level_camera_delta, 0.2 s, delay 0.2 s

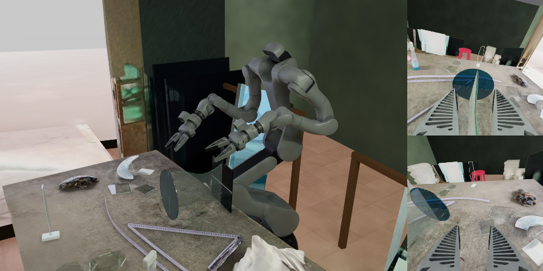R -176 742 1839, -57 53 -62, -68 12 73, 68. L 43 663 1561, -86 40 -33, -43 -20 88, 82. Camera 959, 0 34 94, 100 0 0

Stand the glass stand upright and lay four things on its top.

R486510448496467500489 L475512495495500494487
